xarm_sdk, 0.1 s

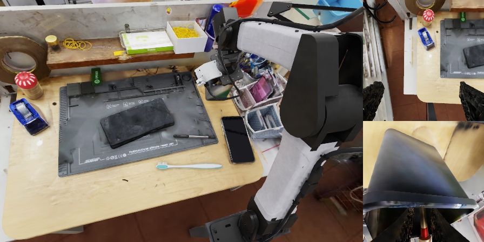R 439 -331 77, 25 -35 -90, 97 12 22, 23. L 274 285 327, 50 2 -87, -1 -100 -2, 94. Camera 53 2 565, 45 -25 -86, -27 -95 13
right.set_servo_cartesian([438.7, -330.7, 76.9, 166.3, 21.9, 92.1])
right.set_gripper_position(204)
left.set_servo_cartesian([274.1, 285.1, 327.3, -178.5, -29.9, -1.1])
left.set_gripper_position(850)

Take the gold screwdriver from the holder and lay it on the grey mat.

right.set_servo_cartesian([437.5, -330.8, 66.8, 166.7, 21.6, 92.3])
right.set_gripper_position(196)
left.set_servo_cartesian([274.1, 285.0, 327.3, -178.6, -29.9, -1.1])
